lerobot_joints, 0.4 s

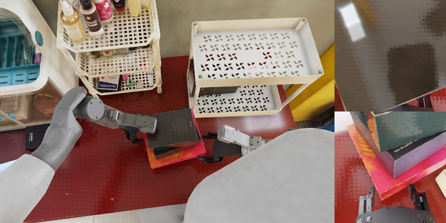R joints -47 34 -4 -127 2 16 29, 240 -103 95, 50 64 -58, 79 -61 1, 63. L joints -70 37 94 -84 -15 -2 -62, 384 51 95, -19 -47 -86, -79 60 -15, 67. Camera 124 89 882, 34 -17 -93, -44 -90 0
{"right_j1.pos": -47.2, "right_j2.pos": 33.6, "right_j3.pos": -3.9, "right_j4.pos": -126.7, "right_j5.pos": 2.1, "right_j6.pos": 16.0, "right_j7.pos": 28.7, "right_grip.pos": 87, "left_j1.pos": -70.1, "left_j2.pos": 37.3, "left_j3.pos": 94.2, "left_j4.pos": -83.6, "left_j5.pos": -15.1, "left_j6.pos": -2.2, "left_j7.pos": -61.9, "left_grip.pos": 93}

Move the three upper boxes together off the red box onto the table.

{"right_j1.pos": -45.2, "right_j2.pos": 33.3, "right_j3.pos": -5.6, "right_j4.pos": -127.3, "right_j5.pos": 1.6, "right_j6.pos": 16.7, "right_j7.pos": 28.9, "right_grip.pos": 85, "left_j1.pos": -69.9, "left_j2.pos": 38.5, "left_j3.pos": 93.7, "left_j4.pos": -85.0, "left_j5.pos": -16.1, "left_j6.pos": -3.0, "left_j7.pos": -61.9, "left_grip.pos": 90}
